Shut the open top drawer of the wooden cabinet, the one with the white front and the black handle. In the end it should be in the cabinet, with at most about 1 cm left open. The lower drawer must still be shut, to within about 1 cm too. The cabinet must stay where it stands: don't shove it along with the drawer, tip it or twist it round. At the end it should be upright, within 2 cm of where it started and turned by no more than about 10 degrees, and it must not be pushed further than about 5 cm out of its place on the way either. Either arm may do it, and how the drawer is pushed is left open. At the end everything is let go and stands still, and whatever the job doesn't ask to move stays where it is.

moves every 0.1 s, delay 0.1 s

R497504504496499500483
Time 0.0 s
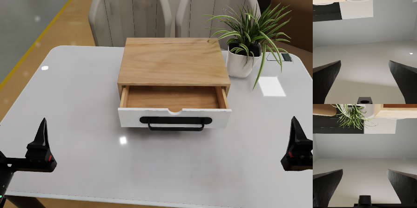C546 R570580312505500600400501505084 L439578314504497600400493504084

R495508507491498500483
R490514514486497499473
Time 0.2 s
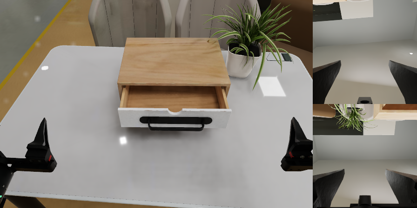C546 R570582313503505600400501503073 L439578314504497600400493504084

R487512519485497499482
R486511523487497499473
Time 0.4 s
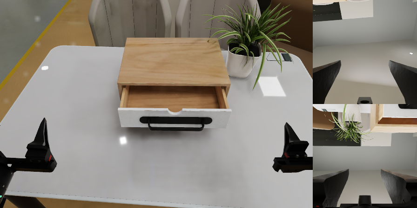C546 R567588315501518598400501500056 L439578314504497600400493504084

R486512524490498499482
R487509522493498500490
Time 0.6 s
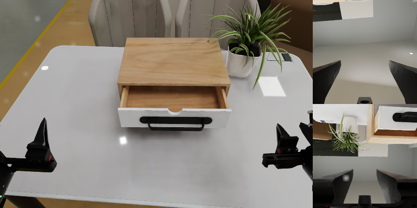C546 R564593318498529596400503497040 L439578314504497600400493504084

R487510523494499501482
R485512525494499501483
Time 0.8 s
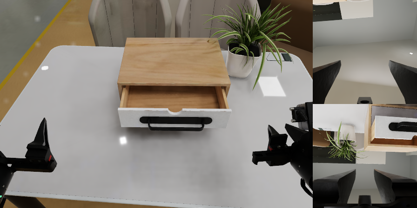C546 R562597321497536593400503495031 L439578314504497600400493504084

R485515525494499501490
R485515525496499501482
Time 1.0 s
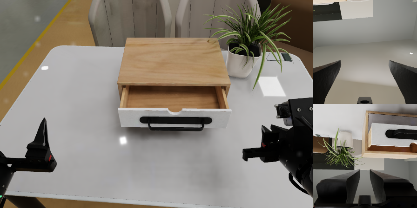C546 R559602324496542590400503494018 L439578314504497600400493504084

R484517525496499502482
R484517525496499502494
